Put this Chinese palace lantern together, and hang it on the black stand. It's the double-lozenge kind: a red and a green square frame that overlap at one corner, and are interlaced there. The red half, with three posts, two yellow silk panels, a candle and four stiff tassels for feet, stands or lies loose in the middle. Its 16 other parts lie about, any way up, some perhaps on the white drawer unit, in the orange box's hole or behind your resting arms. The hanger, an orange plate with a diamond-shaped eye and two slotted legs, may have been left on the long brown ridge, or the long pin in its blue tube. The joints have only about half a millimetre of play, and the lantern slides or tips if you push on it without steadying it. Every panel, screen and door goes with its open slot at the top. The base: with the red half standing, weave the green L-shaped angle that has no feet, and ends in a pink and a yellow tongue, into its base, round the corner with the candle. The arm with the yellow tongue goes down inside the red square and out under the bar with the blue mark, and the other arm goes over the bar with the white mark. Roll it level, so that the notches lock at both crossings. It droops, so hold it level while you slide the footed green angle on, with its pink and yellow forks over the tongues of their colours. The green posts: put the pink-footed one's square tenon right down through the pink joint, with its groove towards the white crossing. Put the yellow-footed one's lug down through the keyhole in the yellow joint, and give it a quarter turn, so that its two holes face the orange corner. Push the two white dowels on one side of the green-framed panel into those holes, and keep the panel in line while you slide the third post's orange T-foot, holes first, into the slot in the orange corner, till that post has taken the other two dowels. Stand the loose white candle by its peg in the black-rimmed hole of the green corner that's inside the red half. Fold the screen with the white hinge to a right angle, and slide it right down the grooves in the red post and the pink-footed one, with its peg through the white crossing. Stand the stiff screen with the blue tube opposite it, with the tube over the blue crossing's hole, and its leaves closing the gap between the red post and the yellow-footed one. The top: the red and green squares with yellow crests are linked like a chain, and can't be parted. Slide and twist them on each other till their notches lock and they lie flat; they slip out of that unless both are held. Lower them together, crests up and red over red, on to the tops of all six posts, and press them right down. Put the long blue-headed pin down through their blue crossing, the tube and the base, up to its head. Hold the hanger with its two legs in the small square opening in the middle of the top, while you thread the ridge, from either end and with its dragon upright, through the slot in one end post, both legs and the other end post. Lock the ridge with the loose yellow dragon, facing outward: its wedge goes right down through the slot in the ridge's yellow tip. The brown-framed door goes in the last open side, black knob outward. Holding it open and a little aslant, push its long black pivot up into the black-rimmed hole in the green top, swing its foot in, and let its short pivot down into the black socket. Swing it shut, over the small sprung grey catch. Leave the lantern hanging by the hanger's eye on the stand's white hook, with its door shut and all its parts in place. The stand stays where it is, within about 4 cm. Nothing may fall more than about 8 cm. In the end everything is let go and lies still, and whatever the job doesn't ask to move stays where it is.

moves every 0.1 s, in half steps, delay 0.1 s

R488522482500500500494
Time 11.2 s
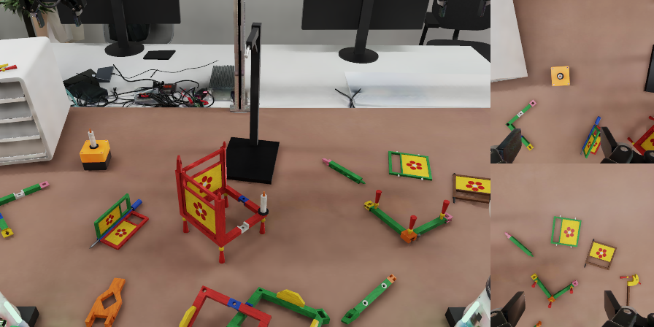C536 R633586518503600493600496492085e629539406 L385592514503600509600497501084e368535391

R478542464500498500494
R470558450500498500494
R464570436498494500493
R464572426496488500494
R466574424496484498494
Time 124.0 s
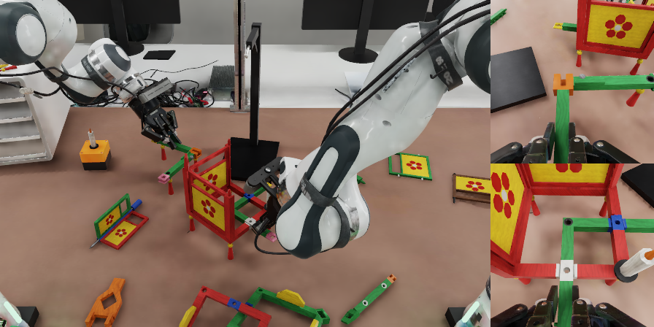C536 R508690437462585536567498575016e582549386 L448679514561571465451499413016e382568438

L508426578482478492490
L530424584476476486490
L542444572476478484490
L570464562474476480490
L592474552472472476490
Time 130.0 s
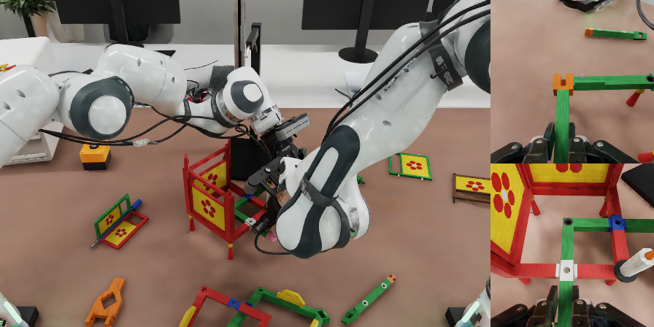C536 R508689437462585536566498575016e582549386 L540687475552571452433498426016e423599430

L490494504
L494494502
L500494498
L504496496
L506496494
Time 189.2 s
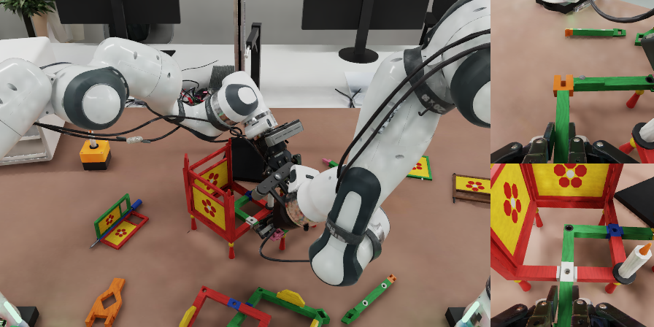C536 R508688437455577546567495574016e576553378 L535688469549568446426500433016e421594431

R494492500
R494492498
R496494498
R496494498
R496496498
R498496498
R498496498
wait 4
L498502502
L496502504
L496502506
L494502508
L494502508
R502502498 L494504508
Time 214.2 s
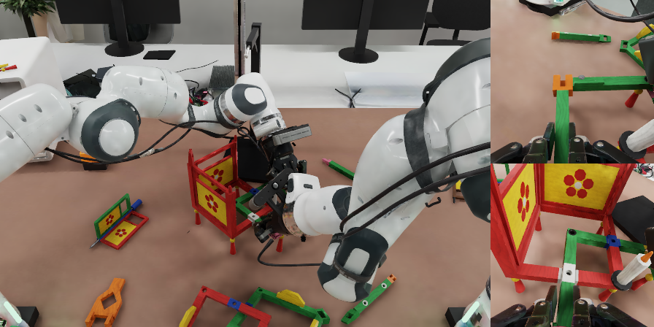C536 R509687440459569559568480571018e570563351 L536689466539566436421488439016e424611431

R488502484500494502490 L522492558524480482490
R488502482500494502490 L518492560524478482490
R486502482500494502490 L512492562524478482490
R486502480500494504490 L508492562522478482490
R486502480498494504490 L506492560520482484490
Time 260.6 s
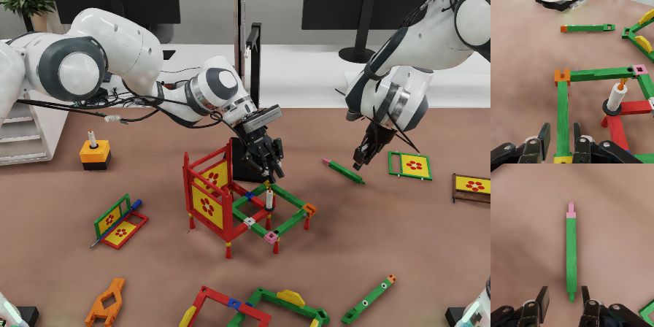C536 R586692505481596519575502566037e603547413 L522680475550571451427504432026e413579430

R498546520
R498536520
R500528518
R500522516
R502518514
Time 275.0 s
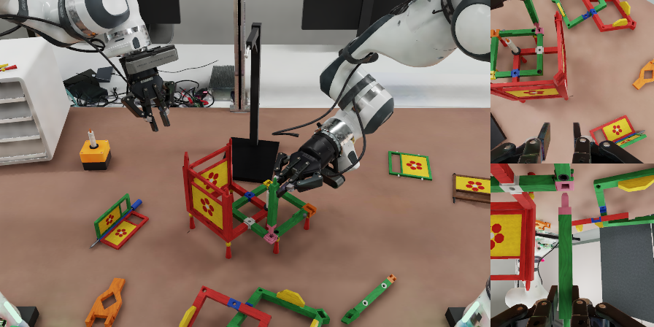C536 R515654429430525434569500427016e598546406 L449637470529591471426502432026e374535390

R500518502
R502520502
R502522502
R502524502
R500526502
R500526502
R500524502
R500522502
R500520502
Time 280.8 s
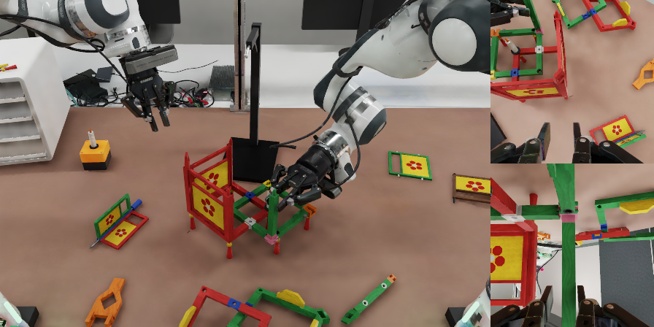C536 R515663430431527433570500428028e592551409 L449636470529591471426502432026e374535390

R502488498
R502490500
R502492502
R502494502
R502496500
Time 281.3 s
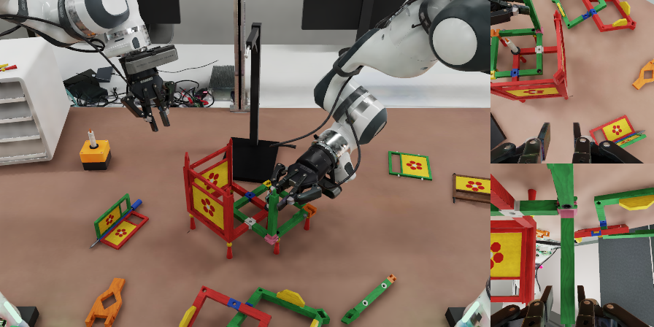C536 R515662430431526433570500428028e592550409 L449636470529591471426502432026e374535390

hold
hold
hold
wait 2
R520494518 L496482502500484504500
R538488536 L492466504498468508500
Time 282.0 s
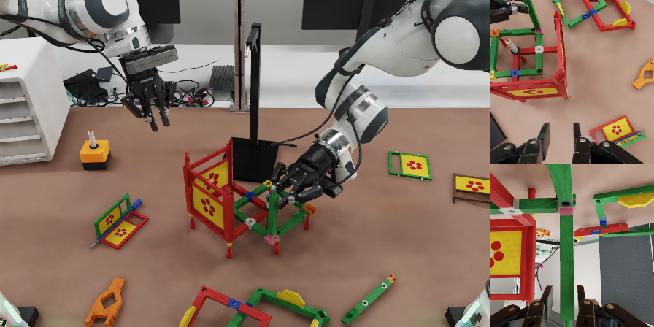C536 R515662430430525433569499428028e593550409 L449636470529591471427501432026e374535389

R556480552 L482452504498458512500
R568474562 L474446502498454514500
R550480550 L460448498498452518500
R530488534 L450454496498452520500
R510496514502494498500 L438462494496452520500
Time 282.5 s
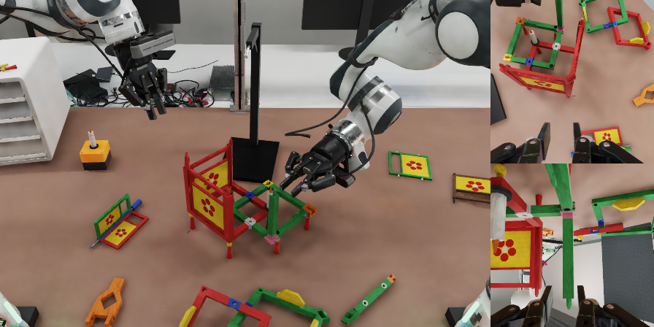C536 R524658438428525435567500426028e596549411 L447628471532592477449496414026e371534384

R502502502502492498500 L432466492496452520500
R500502500502492498500 L424470490496452520500
R500502502502494498500 L420474488496452522500
R500502504 L416478486496452520500
R500504504 L412480484496452520500
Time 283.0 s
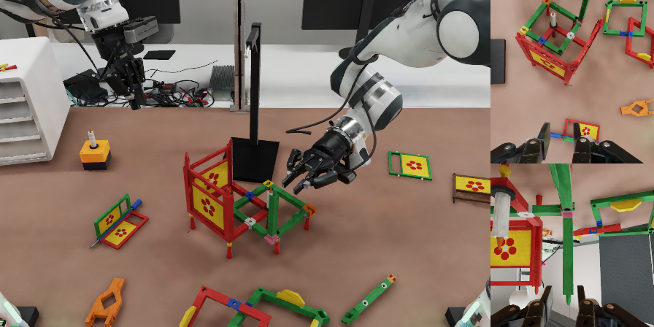C536 R524658438430526433569500428028e596549411 L437621470530594483481489403026e366533375

R502506504 L406486482498452520505
R502506502 L402488479498452520505
R502506502 L398492477498452520505
R502506502 L394496475496450518500
R500506502 L392500475496452518500
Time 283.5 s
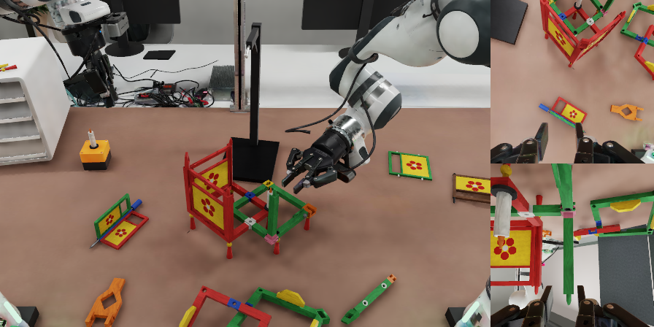C536 R524657439431527433570500428028e596549411 L421618467526596489514485402031e362534364

R500504502 L390504473496452518500
L416504480498466514500
L416506480498466514500
L412508480498464514500
L422508484498470512500
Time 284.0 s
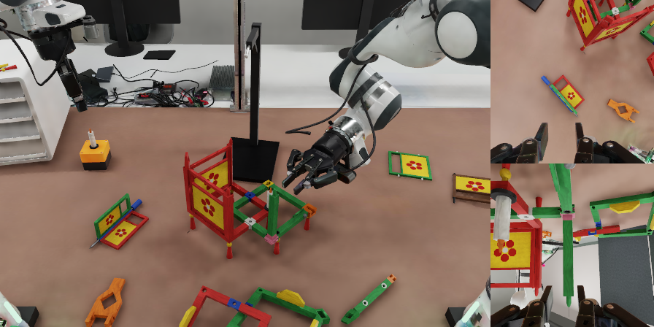C536 R525658439431527433569500428028e596549412 L406619463523597493542484411031e360536354

L414510482498468512500
L408512478498466512500
L416510480498470512500
L412514478498468512500
L406516476498466512500
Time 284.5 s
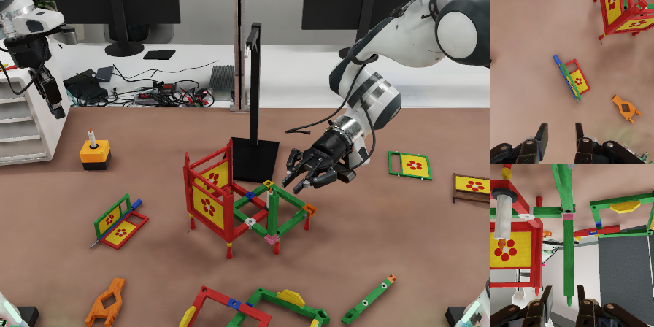C536 R525658439431527433570500428028e596549412 L393623460519598495561484423031e361538347

L414514480498470510500
L410518478498468510500
L406520478498466510500
L414520480500468510500
L410522480500468510505
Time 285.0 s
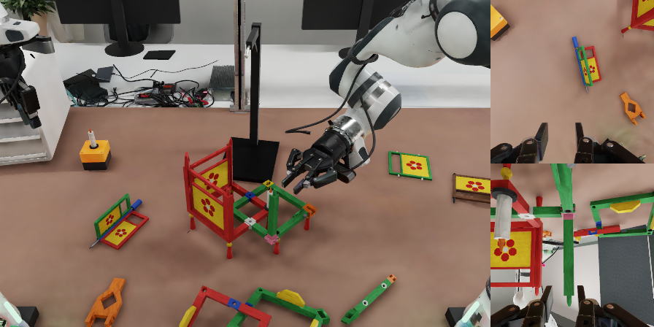C536 R525658439431527433570500428028e596549412 L378627456516599496578485439031e364540341

L408526482500466510505
L414524486502468510500
L410530486502468510500
L408532484502466510500
L414530486502468510500
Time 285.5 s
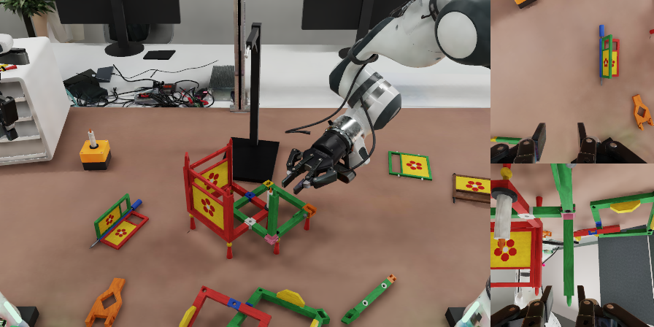C536 R525658439431527433570500428028e596549412 L364633451513599497590487458036e367541338

L412534484500466510500
L410536484500466510500
L416534486500468510500
L414538486500468510500
L414542484500466510500
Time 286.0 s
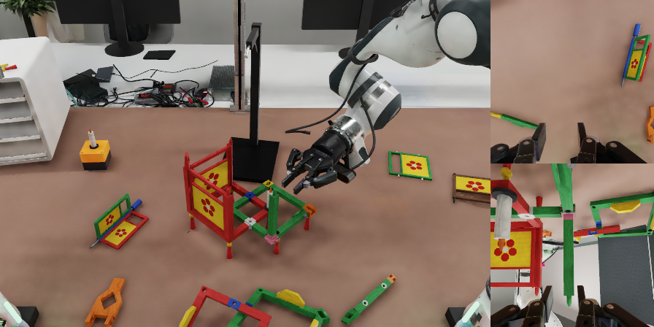C536 R525658439431527433570500428028e596549412 L350640448510599498597490480036e371542338

L420540488500470508500
L418546486498468508500
L414550488498464508500
L420548492496468508500
L418554492496466508500
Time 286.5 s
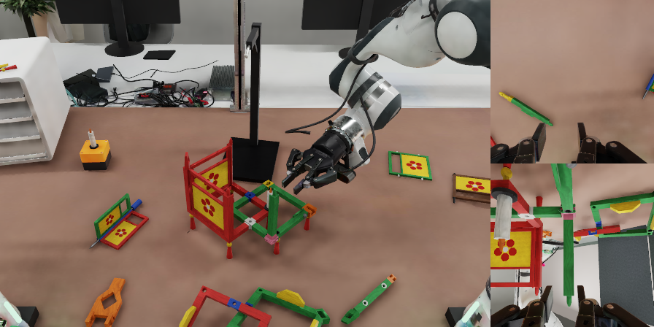C536 R525658439431527433570500428028e596549412 L338648444507600501600493503036e375541339

L416560490494466508500e476474562
L426554492494470508500
L426560492494468506500
L424564492494464506500
L432554494494470506500
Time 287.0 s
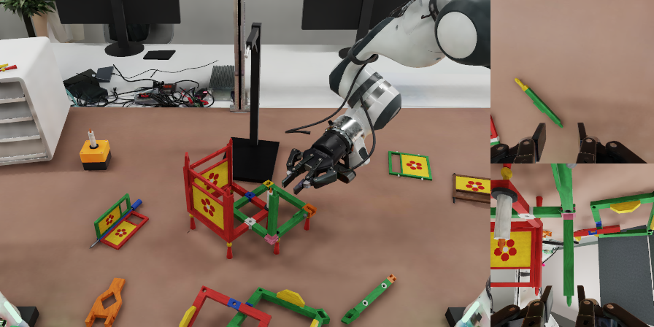C536 R525658439431527433570500428028e596549412 L327658441505600501597495526036e374538347

L430562490494466506500
L428570490494462506500
L440558492494470506500
L440566490494468506500
L442568492494466506500
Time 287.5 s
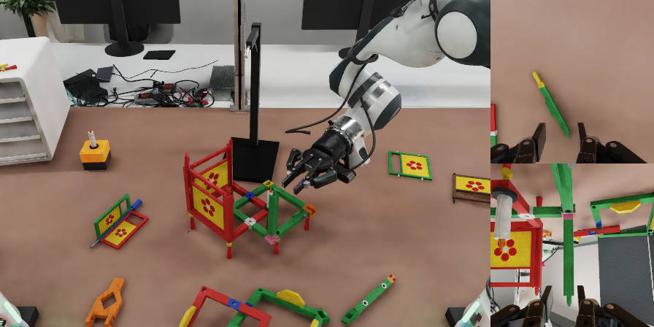C536 R525658439431527433570500428028e596549412 L318668438503600502588497548036e371535357

L450556496494472506500
L456558494494472506500
L460556496494474506500
L462552498496474506500
L466544498496480504500
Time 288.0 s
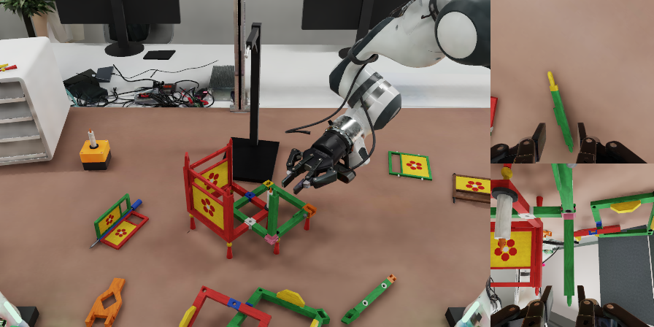C536 R524658439431526433570500428028e596549412 L313677437501600501575499566036e365533367

L472540498496484504500
L476536500496486502500
L478532502496486502500
L480530504498486502500
L480528506498486502500
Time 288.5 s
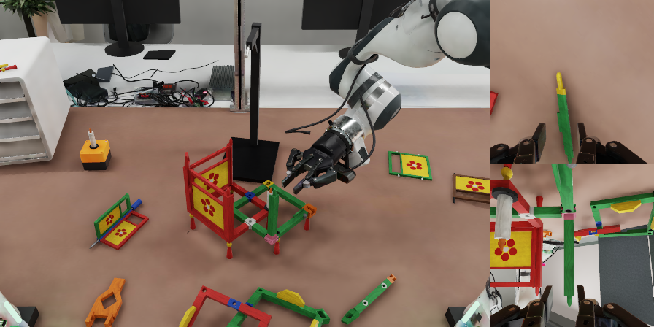C536 R524658439431526433569500428028e596550412 L311683436500600500567500575036e361533374

L480528506498488502500
L482528506498488502500
L484522506498492502500
L484516506
L486512508
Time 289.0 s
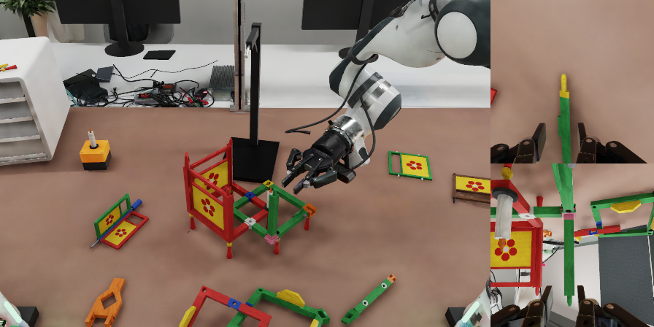C536 R524658439431526433569500428028e596550412 L310686436500600499560501580036e359533377

L486508508
L486508508
L486508508
L486508508
L488506506
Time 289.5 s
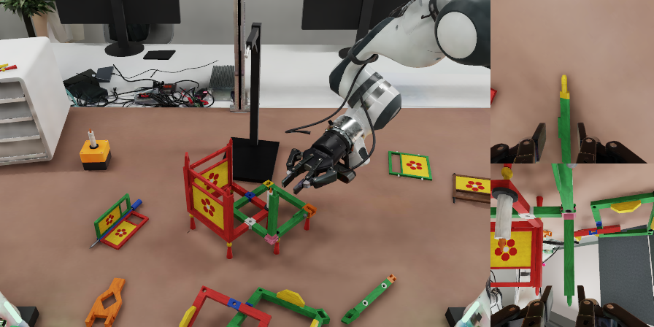C536 R524658439431526433569500428028e596550412 L310687436499600500560501580036e358534378

L490504506
L492502502
hold
hold
hold
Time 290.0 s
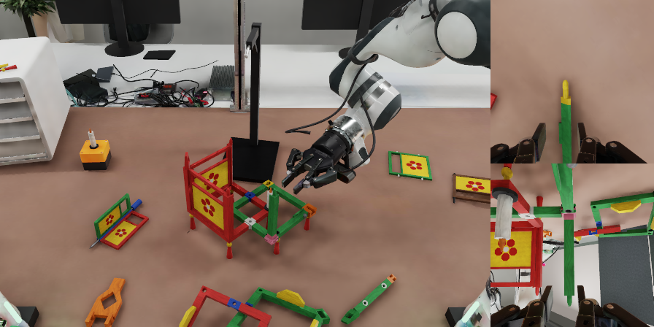C536 R524658439431526433569500428028e596550412 L308688437499600499560501580036e357534381

L502496500
L504496500
L504496500
L504496500
L504496500
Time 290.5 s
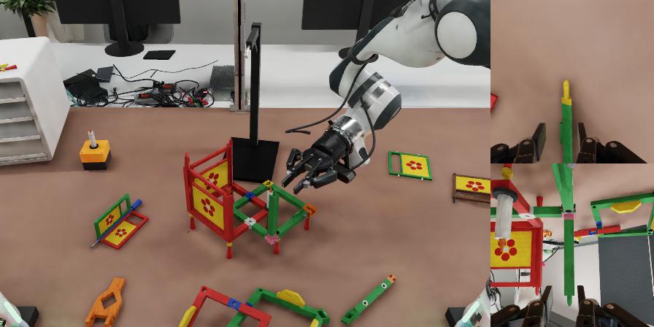C536 R524658439431526433569500428028e596550412 L308688437499600498560502580036e357534381

L504496500
L502496500
L502496498
L502496498
L502516498
L504536500
L506556500
L506570498
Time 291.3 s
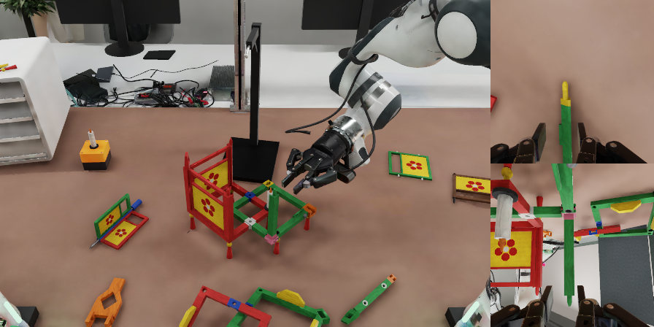C536 R524658439431526433569500428028e596550412 L308689437498600499560501580036e356534382

L506566496
L504564498
L504556500
L502550502
L500544504
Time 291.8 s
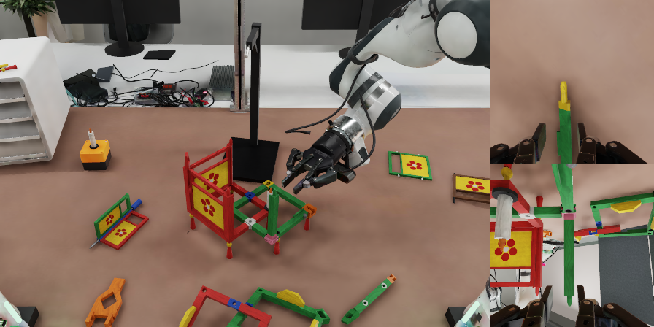C536 R524658439431526433569500428028e596550412 L309697436498600499561502579036e351536390

L500538504
L500536506
L500536508
L500538510
L500536508
